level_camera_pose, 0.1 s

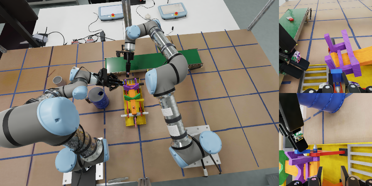R -107 891 556, -9 59 -80, -8 80 60, 32. L -146 865 476, 86 51 10, 11 1 -99, 17. Camera 1019, -2 91 42, 100 2 0
R473723389491559420492580560032 L464716369586551510511501401017

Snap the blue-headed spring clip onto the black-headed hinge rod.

L463716369586551510511501401000
